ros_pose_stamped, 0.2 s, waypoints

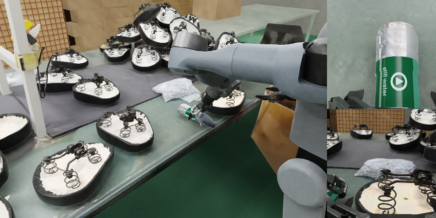R 367 -217 176, 96 13 -24, 14 -99 2, 103. L 568 -13 26, 49 3 -87, 7 -100 0, 91. Camera -161 756 661, 69 -53 -49, -61 -79 1
right_pose: {position: {x: 0.3665, y: -0.2172, z: 0.1757}, orientation: {x: -0.785, y: -0.062, z: -0.615, w: 0.037}}
right_gripper: {position: 0.1032}
left_pose: {position: {x: 0.5680, y: -0.0133, z: 0.0255}, orientation: {x: -0.966, y: -0.032, z: -0.255, w: 0.008}}
left_gripper: {position: 0.0910}

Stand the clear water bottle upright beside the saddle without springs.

left_pose: {position: {x: 0.5735, y: -0.0119, z: 0.0194}, orientation: {x: -0.966, y: -0.032, z: -0.258, w: 0.010}}
left_gripper: {position: 0.0511}
